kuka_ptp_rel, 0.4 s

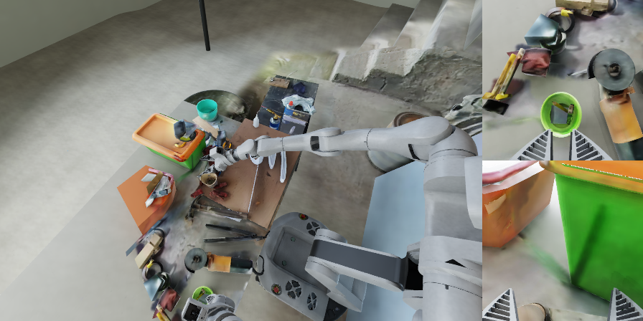R joints -4 -14 -56 -37 41 -12 10, 790 -62 36, 73 38 -57, 48 -87 3, 95. L joints 103 84 -56 -114 -143 61 60, 405 419 220, 34 4 -94, 11 -99 0, 18. Camera 338 315 1007, 25 -46 -85, -88 -47 0

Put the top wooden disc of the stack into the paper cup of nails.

R: PTP_REL {A1 0.16, A2 0.98, A3 -0.16, A4 2.24, A5 -0.23, A6 1.25, A7 0.52}
R: GRIP(97.1)
L: GRIP(18.5)
